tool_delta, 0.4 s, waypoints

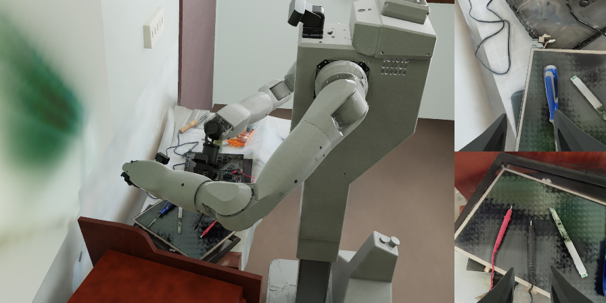R -87 1171 1488, -21 71 -67, -95 1 30, 31. L -249 1162 1485, 20 75 64, 83 22 -52, 42. Camera 1339, 0 56 83, 100 0 0

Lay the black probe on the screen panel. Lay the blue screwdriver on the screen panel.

R501501499500500500501 L500504505499500499501
